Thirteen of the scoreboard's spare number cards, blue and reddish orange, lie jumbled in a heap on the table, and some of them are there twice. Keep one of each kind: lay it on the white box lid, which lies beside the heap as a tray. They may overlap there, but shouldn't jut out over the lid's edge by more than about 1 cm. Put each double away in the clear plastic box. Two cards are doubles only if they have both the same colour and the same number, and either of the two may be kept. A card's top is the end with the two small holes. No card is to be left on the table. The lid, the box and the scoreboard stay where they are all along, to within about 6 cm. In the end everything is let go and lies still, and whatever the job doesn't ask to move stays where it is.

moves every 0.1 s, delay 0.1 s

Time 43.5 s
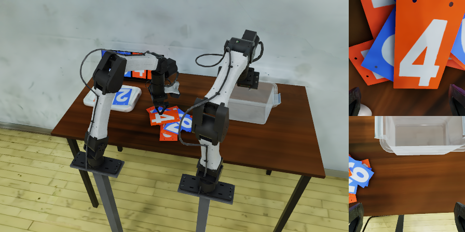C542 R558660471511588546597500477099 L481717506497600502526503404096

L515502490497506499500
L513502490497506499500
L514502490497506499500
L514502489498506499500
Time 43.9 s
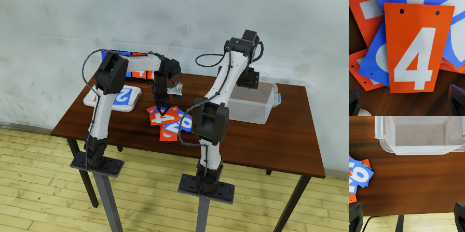C542 R558660471511588546597500477099 L484717505497600502522502402096

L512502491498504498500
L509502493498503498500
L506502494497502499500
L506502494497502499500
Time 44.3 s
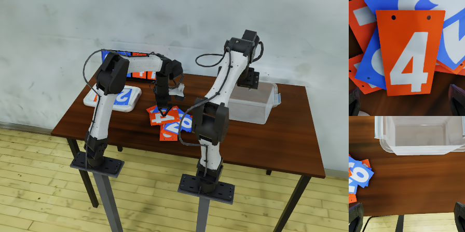C542 R558660471511588546597500477099 L485717504497600502519502402096

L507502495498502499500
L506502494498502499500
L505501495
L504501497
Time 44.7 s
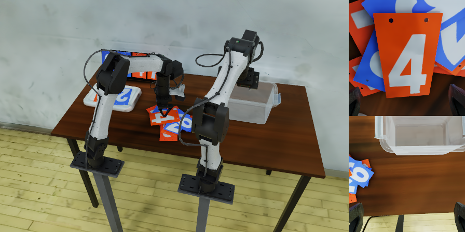C542 R558660471511588546597500477099 L486718503498600501518501402096

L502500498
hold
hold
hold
